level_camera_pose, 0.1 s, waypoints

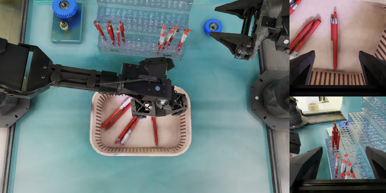R 190 524 305, -95 13 27, 27 -1 96, 63. L 50 713 108, -1 100 -6, 99 1 11, 62. Camera 793, 2 98 21, 100 -2 0
R548631326405513527527499596063 L513678277499600494599501511062

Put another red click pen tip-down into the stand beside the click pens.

R547631326405513527527500596064 L512677277500600495600501510064
